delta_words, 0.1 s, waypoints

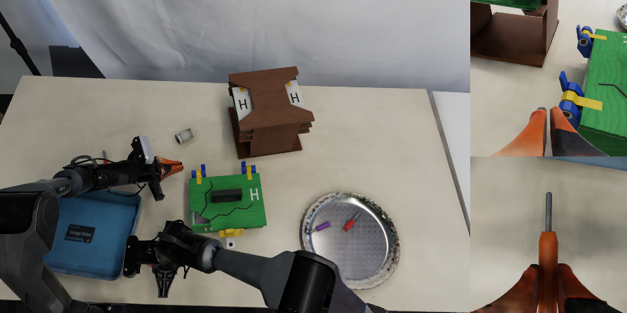R -157 821 134, -27 96 0, 0 0 100, 13. L -134 770 369, 84 42 34, 38 -2 -93, 0. Camera 878, 2 89 46, 100 -2 0

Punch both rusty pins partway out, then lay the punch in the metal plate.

R right 41 up 33 away 19 tipright 1 close 13 L up 1 tipaway 0
